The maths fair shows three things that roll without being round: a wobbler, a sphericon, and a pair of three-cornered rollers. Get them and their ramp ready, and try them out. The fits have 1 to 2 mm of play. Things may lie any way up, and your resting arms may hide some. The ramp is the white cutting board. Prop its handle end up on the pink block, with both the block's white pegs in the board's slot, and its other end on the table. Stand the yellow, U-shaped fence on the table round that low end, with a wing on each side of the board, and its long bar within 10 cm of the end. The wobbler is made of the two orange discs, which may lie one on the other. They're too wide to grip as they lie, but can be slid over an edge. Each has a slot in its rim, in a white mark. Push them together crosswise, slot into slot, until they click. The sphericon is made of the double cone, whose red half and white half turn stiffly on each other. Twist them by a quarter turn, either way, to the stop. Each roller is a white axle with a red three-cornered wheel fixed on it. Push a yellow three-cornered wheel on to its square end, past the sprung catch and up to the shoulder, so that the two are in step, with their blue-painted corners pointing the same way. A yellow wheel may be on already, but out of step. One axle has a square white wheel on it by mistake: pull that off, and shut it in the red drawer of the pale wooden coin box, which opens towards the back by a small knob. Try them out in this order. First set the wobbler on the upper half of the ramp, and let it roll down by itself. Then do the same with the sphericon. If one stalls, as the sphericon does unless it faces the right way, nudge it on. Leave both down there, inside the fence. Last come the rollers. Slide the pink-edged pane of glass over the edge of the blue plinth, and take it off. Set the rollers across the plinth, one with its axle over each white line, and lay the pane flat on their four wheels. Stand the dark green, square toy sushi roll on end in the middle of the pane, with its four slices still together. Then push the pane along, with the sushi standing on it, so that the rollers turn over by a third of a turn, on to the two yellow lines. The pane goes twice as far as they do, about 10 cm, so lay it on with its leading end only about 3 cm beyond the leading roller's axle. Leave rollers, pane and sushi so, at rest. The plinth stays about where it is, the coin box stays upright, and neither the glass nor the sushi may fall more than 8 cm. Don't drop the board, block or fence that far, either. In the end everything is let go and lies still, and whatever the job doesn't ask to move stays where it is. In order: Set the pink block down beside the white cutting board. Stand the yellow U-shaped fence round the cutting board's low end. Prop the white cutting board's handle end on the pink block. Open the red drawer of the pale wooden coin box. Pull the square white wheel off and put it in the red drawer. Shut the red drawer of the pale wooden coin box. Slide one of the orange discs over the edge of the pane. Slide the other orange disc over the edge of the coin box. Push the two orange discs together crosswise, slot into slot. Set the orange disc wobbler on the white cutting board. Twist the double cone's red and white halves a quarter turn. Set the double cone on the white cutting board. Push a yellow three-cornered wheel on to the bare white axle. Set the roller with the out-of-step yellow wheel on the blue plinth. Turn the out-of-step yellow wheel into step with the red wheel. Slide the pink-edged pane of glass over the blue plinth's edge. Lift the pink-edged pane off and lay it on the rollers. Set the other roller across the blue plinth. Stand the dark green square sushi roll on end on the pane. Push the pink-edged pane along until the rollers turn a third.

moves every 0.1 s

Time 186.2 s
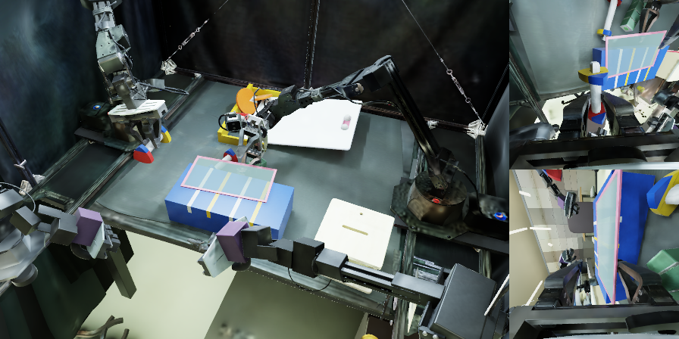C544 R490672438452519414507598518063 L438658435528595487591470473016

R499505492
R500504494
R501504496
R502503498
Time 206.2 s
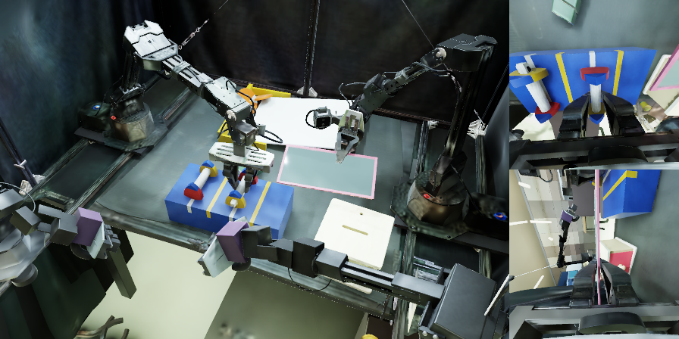C544 R552660426453519414508598517003 L493676414501600497595498470017

L498509501
L498509501
L498509501
L498508501
L498507501502500501520
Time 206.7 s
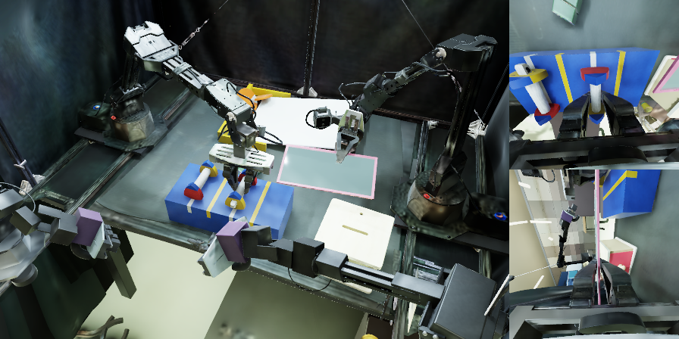C544 R552660426453519414508598517003 L493677414501600497595499470018

L499503500501500501520
L499502500501500501516
hold
hold
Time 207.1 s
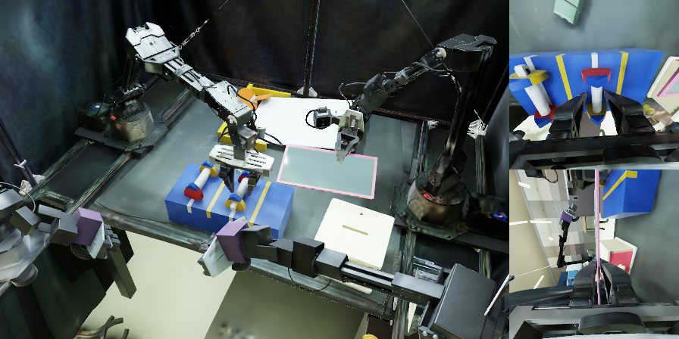C544 R552660426453519414508598517003 L493678415499600499595500470035

L501498498
L501498498
L501498499
hold
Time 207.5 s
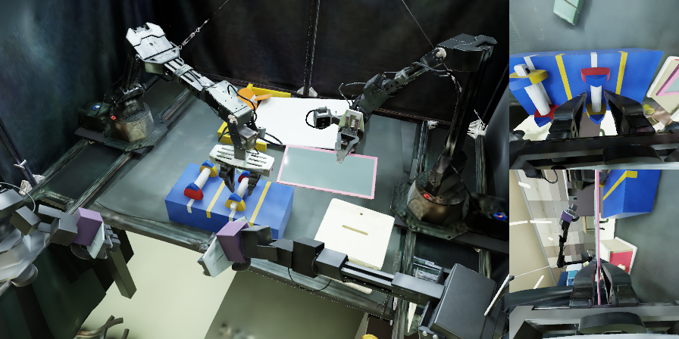C544 R552660426453519414508598517003 L493678415499600499595500470035

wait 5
L500494500
L500489500
L500476502
L500465504500501499500
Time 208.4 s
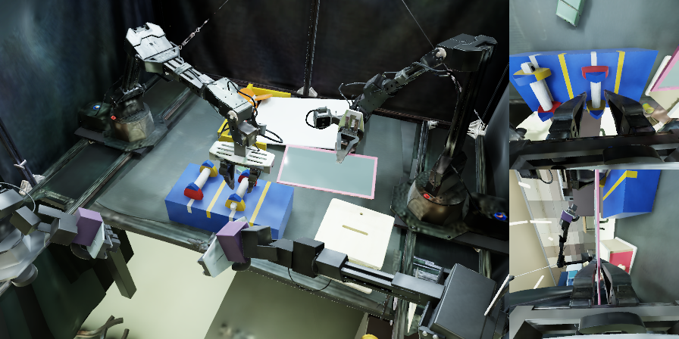C544 R552660426453519414508598517003 L493674415499600499595501470035

L502460515502505497527
L503457527503509496527
L506468542505513494516
L507481553506515493500
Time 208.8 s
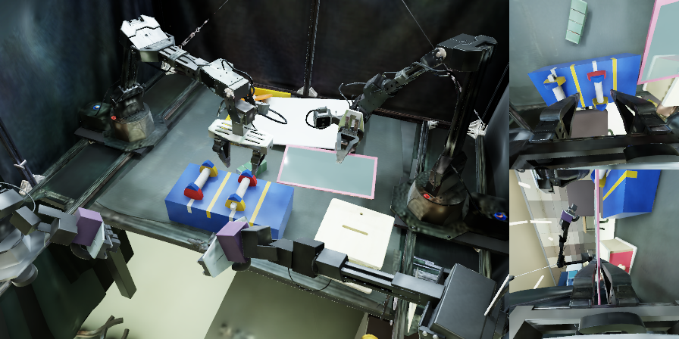C544 R552660426453519414508598517003 L493664424503600504590499457062

L507502558508516493500
L506516559508516494500
L505530554508515495500
L504536550507514495500
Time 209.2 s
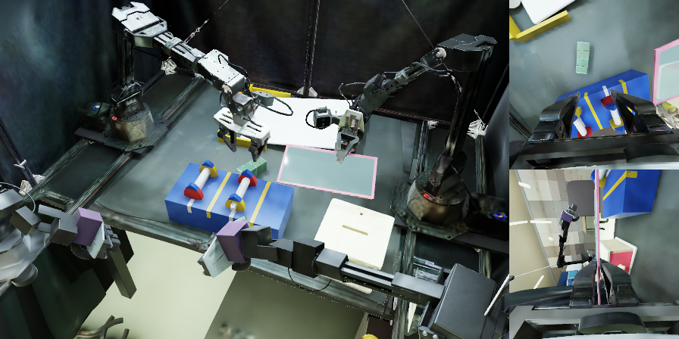C544 R552660426453519414508598517003 L495671442512599512580498440062

L503539542506512495500
L502539536505511496500
L501531526504507497500
L501522519503505498500
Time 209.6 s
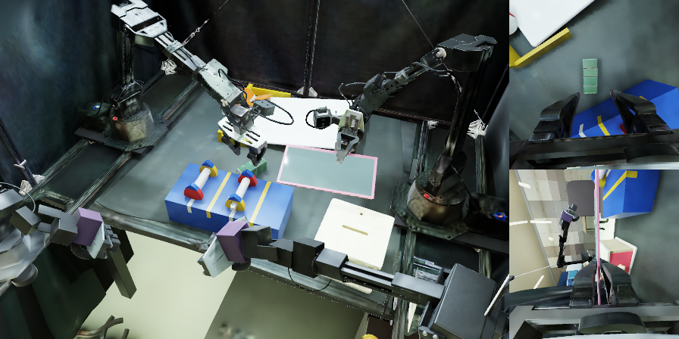C544 R552660426453519414508598517003 L496683452517597515573498431062

L500511512502503499500
L499505508
L499502506
L498502506
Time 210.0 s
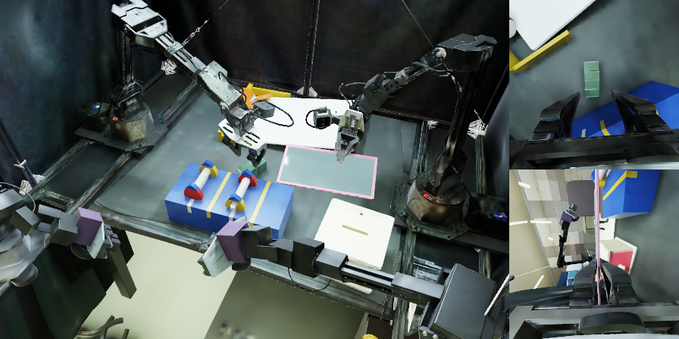C544 R552660426453519414508598517003 L496685453519597516571498430062

L498502506
L498502506
L499500504
L500499502
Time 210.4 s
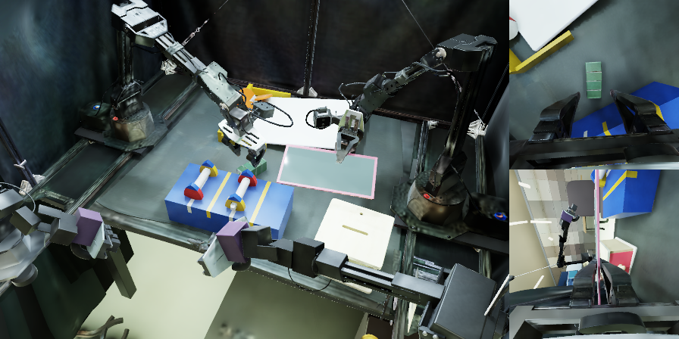C544 R552660426453519414508598517003 L496686454518597517571499430062

hold
hold
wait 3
L501504502
L502508502
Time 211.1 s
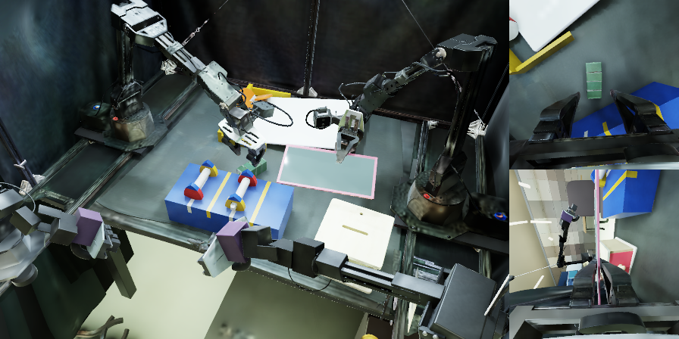C544 R552660426453519414508598517003 L496686455519597517571498430062

L504517504500501500500
L505524505
L503522504
L502521504
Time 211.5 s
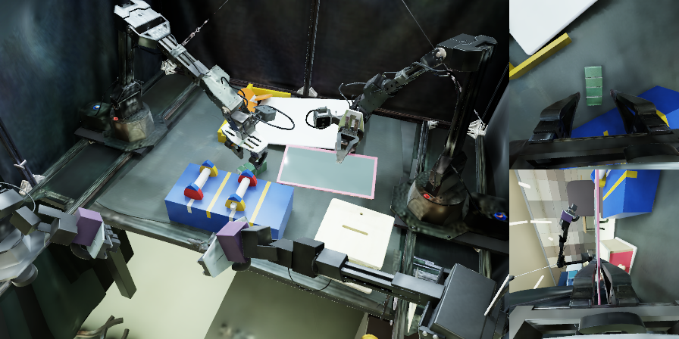C544 R552660426453519414508598517003 L498690456520597516570497429062

L502520503
L501520503
L501517504
L500515503
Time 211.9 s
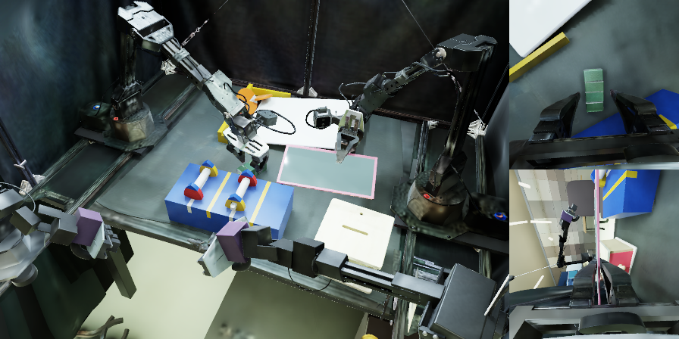C544 R552660426453519414508598517003 L499695457520597516570497429062

L500514502
L500515502
L499514503
L499512502
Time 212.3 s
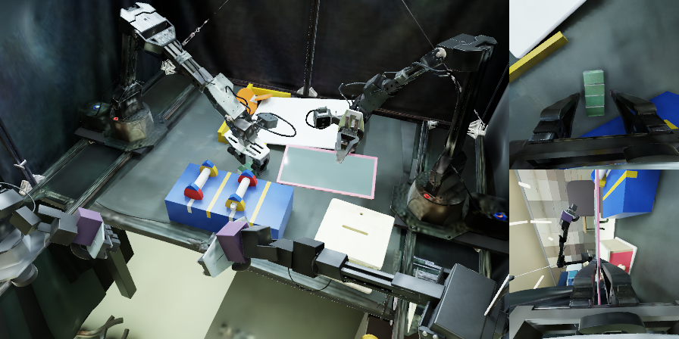C544 R552660426453519414508598517003 L499697457520597516570497428062

L499512502
L499511502
L499508501
L498507501
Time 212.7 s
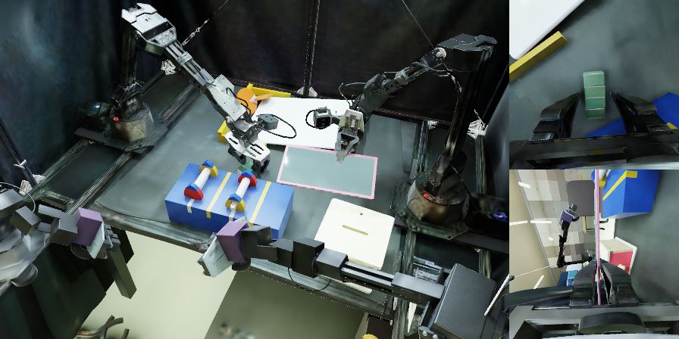C544 R552660426453519414508598517003 L500698458520597516570497428062

L498507501
L498507500
L498507500
L499504501
L500502500
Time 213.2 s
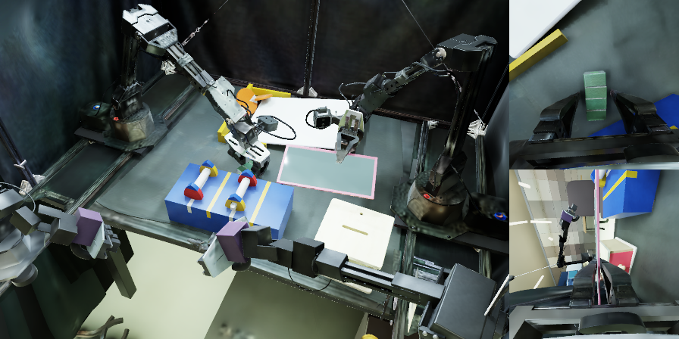C544 R552660426453519414508598517003 L499700458519597516570498429062

hold
hold
hold
L500500500500501500460
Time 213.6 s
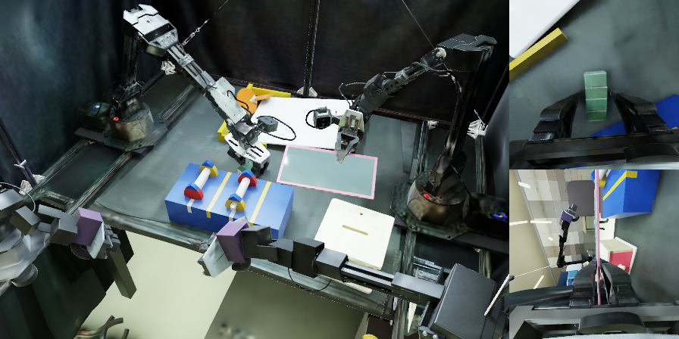C544 R552660426453519414508598517003 L499700458519597517570499429056

L500500500500501500460
L500499500500501500460
L500499499500501500464
L500499500500500500464
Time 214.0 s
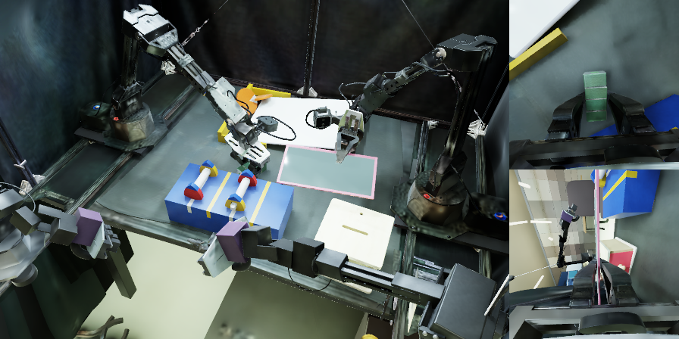C544 R552660426453519414508598517003 L499700458519597517570499429037

L500500500500500500464
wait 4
L500495500
L500489500
L498477500498500501490
L496466499495499501490
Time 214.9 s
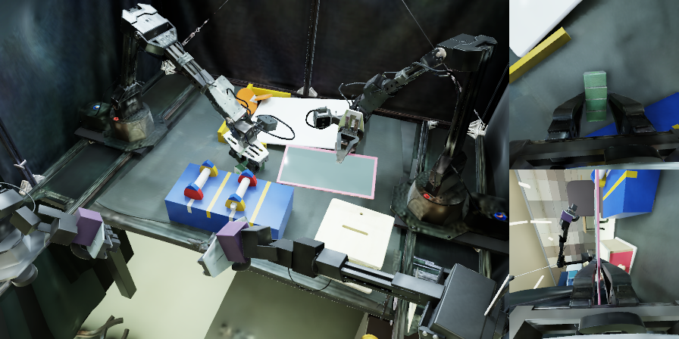C544 R552660426453519414508598517003 L497698458516597516569501428037

L487458500488496505490
L478458502481494509490
R492496500 L466461505475492514490
R485493500499500500498 L457465507471491517490
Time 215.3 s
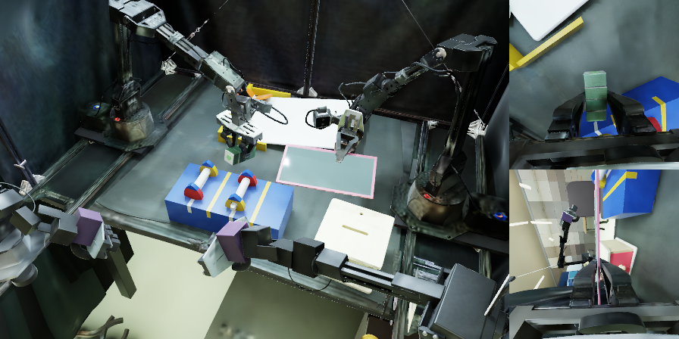C544 R552660426452518414508598516003 L491686459506600499572495431037

R467488501498500501498 L453466505469490519490
R453485500497501502498 L452466504468489520490
R441484500497501503498 L451467503468490521490
R436484501497501503498 L451467503468490521490
